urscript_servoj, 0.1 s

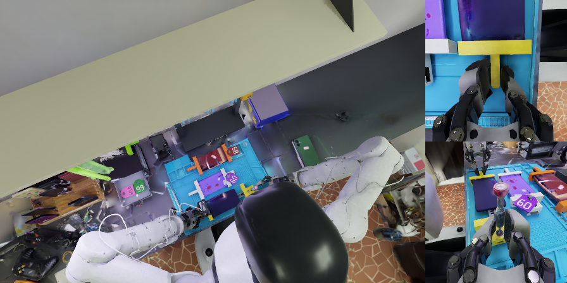R joints 1 -24 -69 -111 -50 5 -52, 200 -127 75, 26 96 -13, 97 -26 1, 12. L joints -25 -48 78 -126 35 5 5, 200 148 20, 0 -57 -82, -100 0 0, 13. Camera 190 89 1228, 24 -11 -96, -41 -91 0
servoj([0.0180, -0.4146, -1.2055, -1.9430, -0.8775, 0.0816, -0.9152]) # right
rq_move(229) # right
servoj([-0.4385, -0.8356, 1.3536, -2.1934, 0.6190, 0.0787, 0.0880]) # left
rq_move(228) # left

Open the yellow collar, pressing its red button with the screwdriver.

servoj([0.0246, -0.4099, -1.2121, -1.9448, -0.8796, 0.0787, -0.9034]) # right
rq_move(255) # right
servoj([-0.4414, -0.8349, 1.3582, -2.1928, 0.6225, 0.0779, 0.0907]) # left
rq_move(255) # left
